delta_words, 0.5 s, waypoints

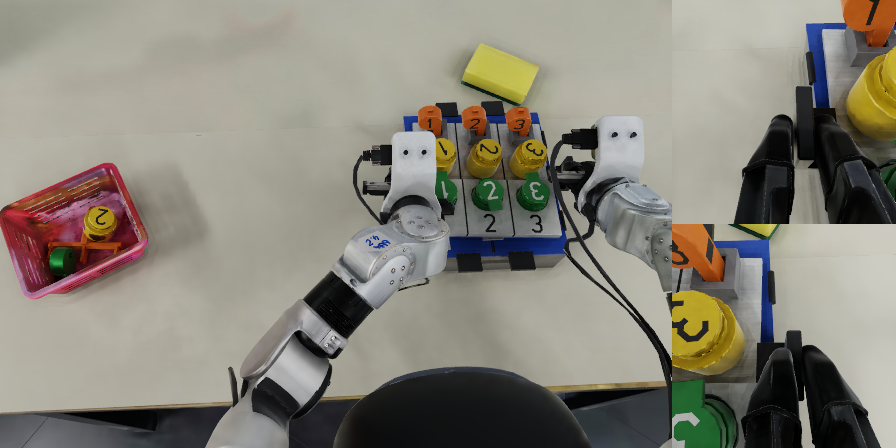R 302 597 347, 0 66 75, 100 1 -1, 8. L 86 602 346, 1 57 82, 100 0 -1, 8. Camera 682, 0 91 41, 100 0 0

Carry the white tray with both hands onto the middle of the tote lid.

R down 5 away 1 tipaway 0 close 8 L right 2 down 4 away 1 tipaway 1 close 8
